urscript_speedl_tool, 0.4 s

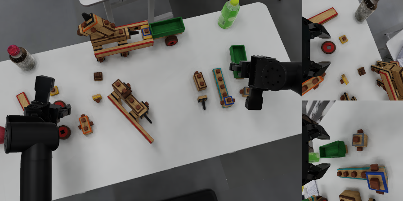R 341 975 414, 1 87 49, -100 -1 3, 70. L -334 977 262, 3 88 48, 98 7 -18, 69. Camera 1045, 0 96 28, 100 0 0

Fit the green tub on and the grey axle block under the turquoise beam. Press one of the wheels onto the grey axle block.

speedl(in_tool([-0.007, -0.005, 0.013, -0.06, -0.01, -0.14]), a=5) # right
rq_move(88) # right
speedl(in_tool([-0.014, -0.021, 0.017, 0.02, 0.04, -0.20]), a=5) # left
rq_move(88) # left
